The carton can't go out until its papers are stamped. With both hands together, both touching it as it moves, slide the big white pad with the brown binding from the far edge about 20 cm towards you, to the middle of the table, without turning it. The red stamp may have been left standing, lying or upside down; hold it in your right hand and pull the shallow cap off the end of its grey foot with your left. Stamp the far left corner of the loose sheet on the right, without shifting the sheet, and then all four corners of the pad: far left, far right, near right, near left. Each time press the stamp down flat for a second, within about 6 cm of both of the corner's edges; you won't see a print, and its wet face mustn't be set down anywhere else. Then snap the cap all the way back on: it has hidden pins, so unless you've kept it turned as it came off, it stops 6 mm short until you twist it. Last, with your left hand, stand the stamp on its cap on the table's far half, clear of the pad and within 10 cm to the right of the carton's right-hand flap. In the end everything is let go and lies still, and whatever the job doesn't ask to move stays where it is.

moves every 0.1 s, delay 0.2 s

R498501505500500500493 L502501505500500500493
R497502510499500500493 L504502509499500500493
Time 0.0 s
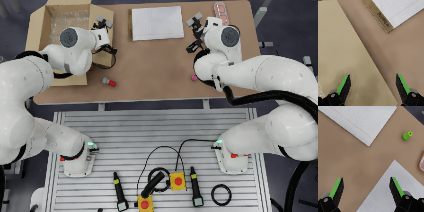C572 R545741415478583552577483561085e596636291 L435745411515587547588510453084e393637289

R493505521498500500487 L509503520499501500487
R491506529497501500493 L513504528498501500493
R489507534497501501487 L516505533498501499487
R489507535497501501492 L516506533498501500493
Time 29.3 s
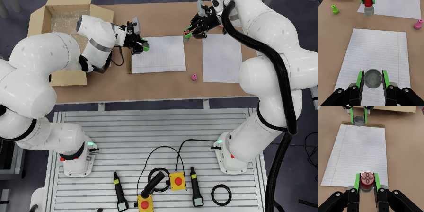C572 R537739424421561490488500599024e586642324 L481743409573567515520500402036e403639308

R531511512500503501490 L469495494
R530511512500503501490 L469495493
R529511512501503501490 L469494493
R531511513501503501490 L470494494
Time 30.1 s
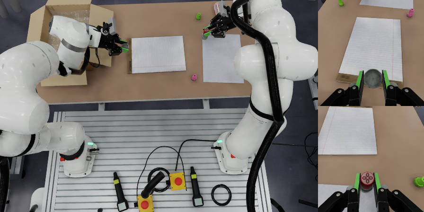C572 R562748433419559497497501600024e586647334 L458738405573566515520500402036e400637294

R516508508 L478496496
R512508505 L483497496
R504508503 L489500497
R501508503 L490500497
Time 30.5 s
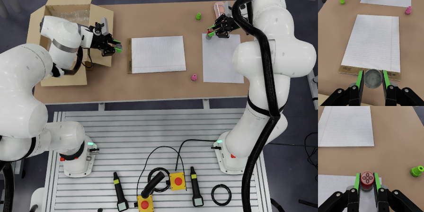C572 R567751435419559498497500600024e586650338 L451737403573566515520500402036e399637291

R502508503 L494499498
R501507503 L498500499
R499507502
R499506501
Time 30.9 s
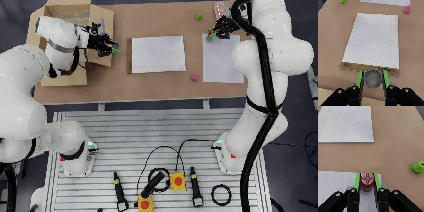C572 R568754435419559498497500600024e586651340 L449736403573566515520500402036e399637290

R500505502
R500505502
R499505502
R499503502
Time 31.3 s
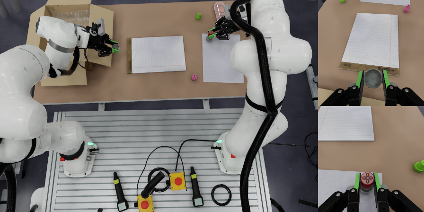C572 R568756435419559498497500600024e585652341 L449736403573567515520500402036e399637290

R500502502
R500502502
R500502502
R500502501
hold
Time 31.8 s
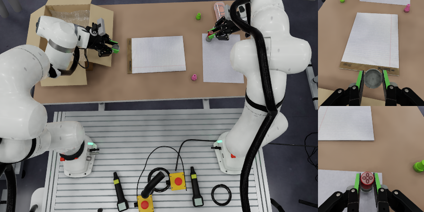C572 R568756436419558498497500600024e585652341 L449736403573567515520500402036e399637290

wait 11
R500497500
R500493500
R493484500
R486477498
R475481497
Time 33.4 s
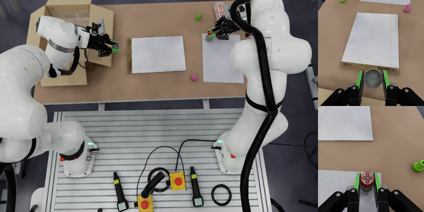C572 R566753436419558498497499600024e585651339 L449736403573567515520500402036e399637290

R469491496499499499490
R465499496
R464498498500498500490
R465496498
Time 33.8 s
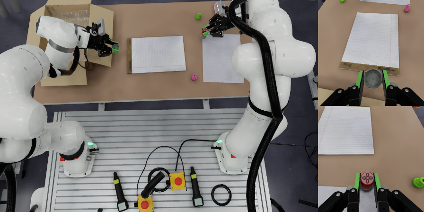C572 R555750435420559497496500600024e585648336 L449736403573567515520500402036e399637290

R466497498500498501490
R465498497
R465498498500498500490
R465497498
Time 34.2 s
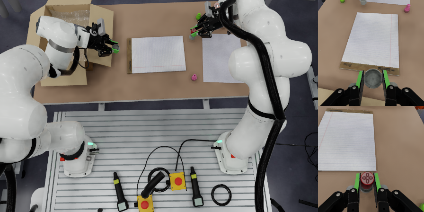C572 R540750434419559494493500600024e581648334 L449736403573567515520500402036e399637290

R465496498499499500490
R465497498500499500490
R465497499500498500490
R465498500
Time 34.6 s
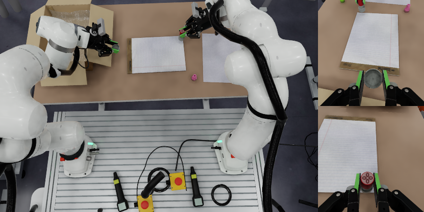C572 R525749432420559492490500600024e578648334 L449736403573567515520500402036e399637290

R465498500500498500490
R465498499
R465498499499498501490
R465498499
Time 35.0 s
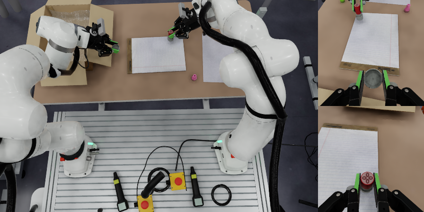C572 R511749431420559490488500599024e574650334 L449736403573567515520500402036e399637290

R466498500500498500490
R465497499
R464497499500498500490
R465498500
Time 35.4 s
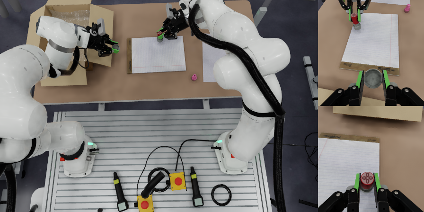C572 R494749430420559488485500599024e569653335 L449736403573567515520500402036e399637290

R466498500500498500490
R465497499
R464497499499498500490
R466498500
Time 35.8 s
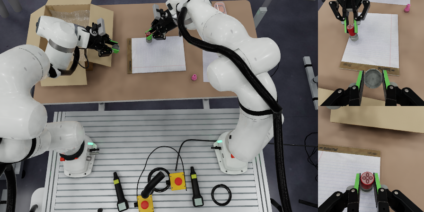C572 R481749429421559486482500598024e564655336 L449736403573567515520500402036e399637290

R471499501
R481498500500499500490
R486501500
R489504501
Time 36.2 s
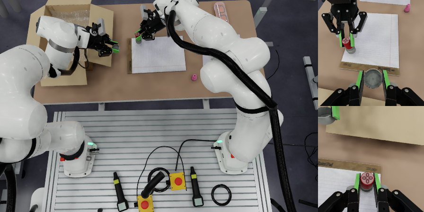C572 R469750428421560484481500598024e560659338 L449736403573567515520500402036e399637290

R489505500
R493505500
R498504500
R500505500
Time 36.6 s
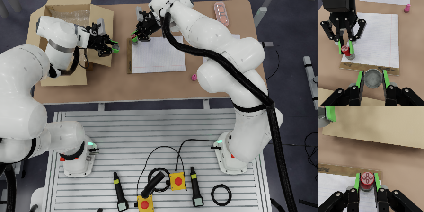C572 R465753428421560484480501598024e558661339 L449736403573567515520500402036e399637290

R499502500
R499502500
R500503500
R500504500
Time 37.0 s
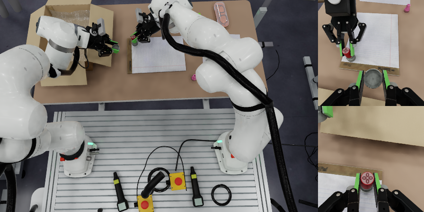C572 R465755428421560484480501598024e557662339 L449736403573567515520500402036e399637290

R500505500
R500506500
R500506500
R501506500
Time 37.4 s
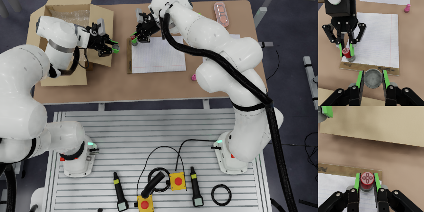C572 R465755428421559484480500598024e558661339 L449736403573567515520500402036e399637290

R501506500
R501506500
R501506500
R501506500
R501506500
R501506500
R501506500
R501506500
R501506500
R501506500
R501506500
R501506500
R501506500
R501506500
R501501500
R501497500
R508488500
R514479500
R526480499
R534489497
R538498498
R536497498
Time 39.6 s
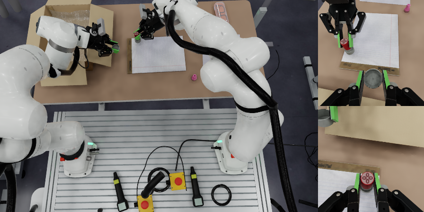C572 R476750429421560484481500598024e563657337 L449736403573567515520500402036e399637290

R535495498
R536497497
R536497498
R536496498
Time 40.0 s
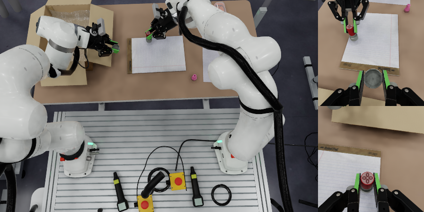C572 R489750430421560484481500598024e568654337 L449736403573567515520500402036e399637290

R536496498
R536497498
R536497498
R536497498500499501490
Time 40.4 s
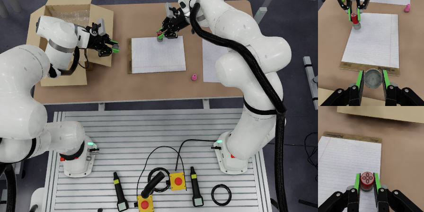C572 R505749431421560484481500598024e574652337 L449736403573567515520500402036e399637290

R534497497
R530498497
R520498498
R513501498
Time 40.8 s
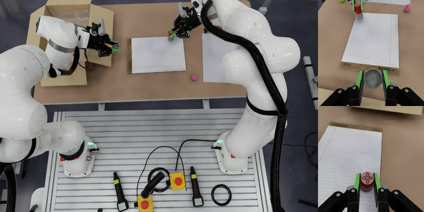C572 R518749431421559484481500598024e578651337 L449736403573567515520500402036e399637290

R511505498
R511506498
R507505499
R502504499
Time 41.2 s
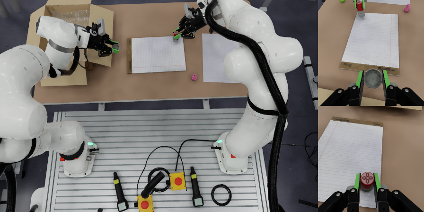C572 R522752431421559484480500598024e579651338 L449736403573567515520500402036e399637290

R500505499
R500503499
R500502500
R500503500
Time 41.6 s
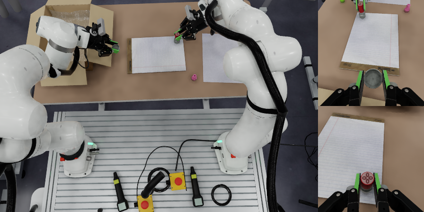C572 R523755431421559484480500598024e579651339 L449736403573567515520500402036e399637290

R500504499
R500503499
R500503499
R500503499
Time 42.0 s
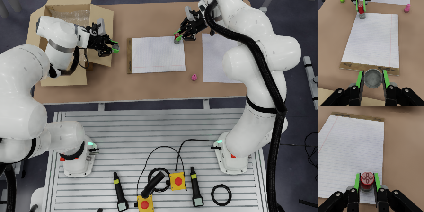C572 R523755431421559484480500598024e579651338 L449736403573567515520500402036e399637290

R500503499
R500503499
R500503499
R500503499
R500503499
R500503499
R500503499
R500503499
R500503499
R500503499
R500503499
R500503499
R500503499
R500503499
R500503499
R500499499
R500494499
R500486492
R500477485
R501481473
R502490466
R502499462
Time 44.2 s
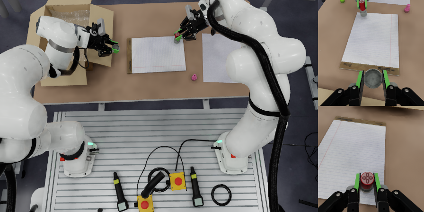C572 R523749427421559484480500598024e581648333 L449736403573567515520500402036e399637290

R501498462
R501497463
R501498462
R501499464
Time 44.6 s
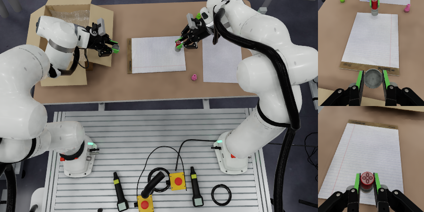C572 R524749410421559484480500598024e587641322 L449736403573567515520500402036e399637290

R501499468
R501499478
R501503484
R501506486
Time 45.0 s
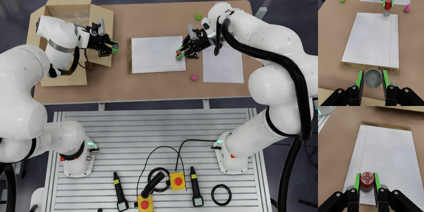C572 R525749399421559484480500598024e591639315 L449736403573567515520500402036e399637290

R500506487
R499504493
R499504498
R500507499
